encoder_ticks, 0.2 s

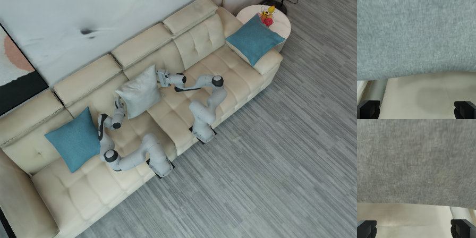R joints 98 -96 -109 -117 -143 181 4, 602 -213 614, 77 59 -23, 28 0 96, 78. L joints -99 -94 107 -117 146 180 83, 598 192 626, 76 -61 -23, -27 2 -96, 78. Camera -700 583 2792, 34 -28 -90, -64 -77 0
3159,956,812,721,418,4103,2091,78,917,975,3269,713,3709,4099,2989,78

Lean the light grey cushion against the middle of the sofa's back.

3211,923,806,756,395,4115,2080,78,870,923,3285,745,3731,4111,3006,78
